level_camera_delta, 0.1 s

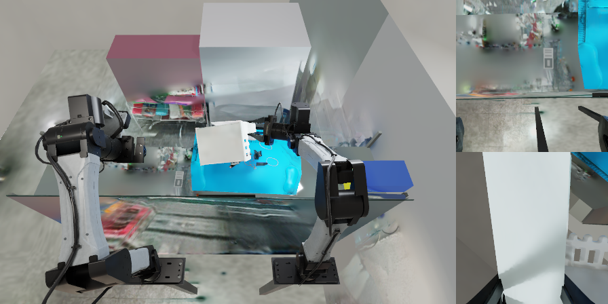R 74 694 544, -91 23 34, -11 65 -75, 38. L -290 583 373, 0 88 47, 100 1 -1, 98. Camera 886, 0 84 54, 100 0 0

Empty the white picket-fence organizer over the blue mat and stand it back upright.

R501507501498500500462 L500500500
